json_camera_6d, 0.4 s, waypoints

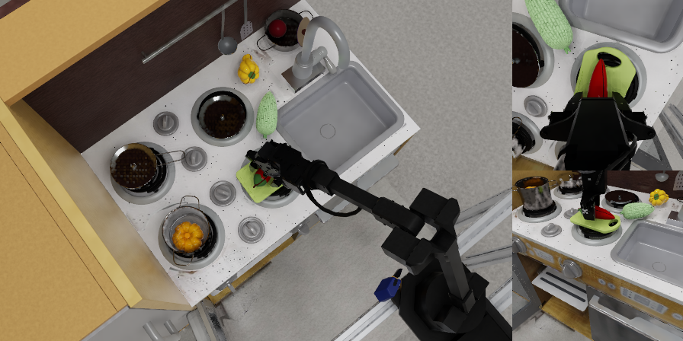R 18 5 1051, -14 16 98, 80 60 1, 41. Camera 1070, 1 -25 -97
{"arm": {"position": [0.018, 0.005, 1.051], "rotation": [0.583, -0.785, 0.210, 0.801, 0.599, 0.013], "gripper": 0.041}}

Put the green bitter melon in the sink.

{"arm": {"position": [0.019, -0.028, 1.021], "rotation": [0.488, -0.843, 0.225, 0.872, 0.480, -0.096], "gripper": 0.043}}
